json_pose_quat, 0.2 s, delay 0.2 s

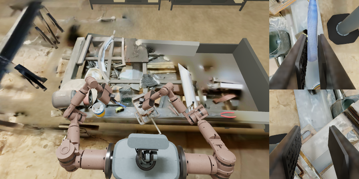R 481 26 170, 8 50 -86, 99 -17 0, 30. L 489 248 200, -8 -46 -88, -99 12 2, 10. Camera -89 38 1318, 54 3 -84, 4 -100 -1
{"right": {"position": [0.481, 0.026, 0.170], "rotation": [0.169, -0.739, -0.621, -0.199], "gripper": 0.030}, "left": {"position": [0.489, 0.248, 0.200], "rotation": [0.187, 0.645, -0.725, 0.151], "gripper": 0.010}}

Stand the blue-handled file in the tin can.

{"right": {"position": [0.481, 0.025, 0.170], "gripper": 0.031}, "left": {"position": [0.472, 0.364, 0.232], "rotation": [0.103, 0.692, -0.709, 0.089], "gripper": 0.000}}
